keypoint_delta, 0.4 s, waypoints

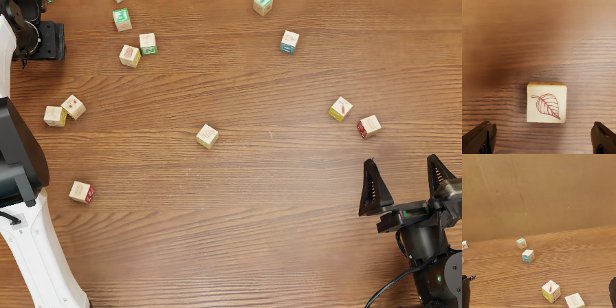R 249 684 224, -17 -1 99, 96 20 17, 98. L -362 836 514, -1 93 38, 100 0 3, 62. Camera 890, 0 94 33, 100 0 0

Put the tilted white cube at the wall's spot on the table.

R500500500 L500518516498500501506500502
